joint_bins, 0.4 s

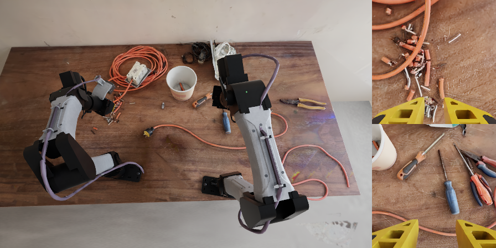R joints 20 74 82 -73 9 18, 276 -156 254, 45 -1 -89, 0 -100 1, 33. L joints 29 74 48 -46 19 44, 257 315 100, 41 -13 -90, -30 -95 0, 16. Camera -46 -70 826, 35 5 -94, 16 -99 0

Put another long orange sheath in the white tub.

128 128 128 128 128 128 93 147 136 124 131 137 157 43
